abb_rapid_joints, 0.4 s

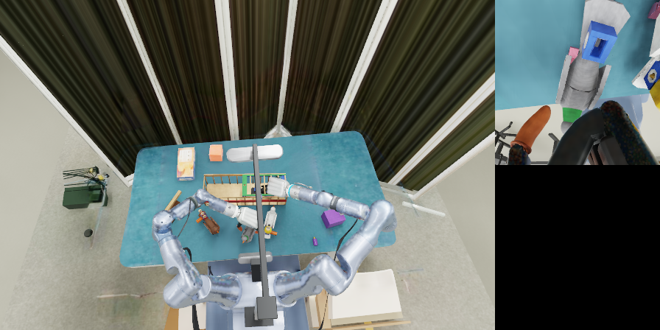R joints 46 -57 39 -104 -24 -1 -106, 430 -137 185, -5 -10 -99, 32 94 -11, 65, tips -43 82 127, -59 136 143, -43 77 79, -57 76 66, -73 78 57. L joints -61 -90 -39 -63 24 -56 106, 274 20 91, -45 15 -88, -23 -97 -4, 62, tips 17 84 130, 34 141 143, 30 84 80, 44 81 69, 59 84 56. Camera -103 22 1354, 51 -1 -86, -6 -100 -2
T_ROB_R: MoveAbsJ [46.2,-56.8,39.0,-104.3,-24.3,-1.0,-106.0], vmax, fine, tool0;
T_ROB_R: g_MoveTo 65.0;
T_ROB_R: Set_thumb [-42.9,82.3,126.7];
T_ROB_R: Set_index [-58.9,136.3,142.6];
T_ROB_R: Set_middle [-42.7,77.1,78.8];
T_ROB_R: Set_ring [-56.9,76.3,66.1];
T_ROB_R: Set_little [-72.7,78.2,56.6];
T_ROB_L: MoveAbsJ [-60.6,-90.2,-39.4,-62.5,24.4,-55.9,106.4], vmax, fine, tool0;
T_ROB_L: g_MoveTo 61.9;
T_ROB_L: Set_thumb [16.8,83.9,130.5];
T_ROB_L: Set_index [33.7,141.3,143.0];
T_ROB_L: Set_middle [30.0,83.6,79.8];
T_ROB_L: Set_ring [44.3,81.3,69.1];
T_ROB_L: Set_little [58.6,84.1,56.2];

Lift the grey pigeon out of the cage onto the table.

T_ROB_R: MoveAbsJ [45.3,-57.1,40.4,-102.2,-24.5,-3.7,-106.4], vmax, fine, tool0;
T_ROB_R: g_MoveTo 71.1;
T_ROB_R: Set_thumb [-42.8,82.5,126.5];
T_ROB_R: Set_index [-58.9,136.0,142.6];
T_ROB_R: Set_little [-72.6,78.2,56.6];
T_ROB_L: MoveAbsJ [-55.4,-82.0,-35.0,-83.0,24.0,-30.2,92.6], vmax, fine, tool0;
T_ROB_L: g_MoveTo 70.1;
T_ROB_L: Set_thumb [16.7,84.0,130.4];
T_ROB_L: Set_index [33.6,142.1,143.0];
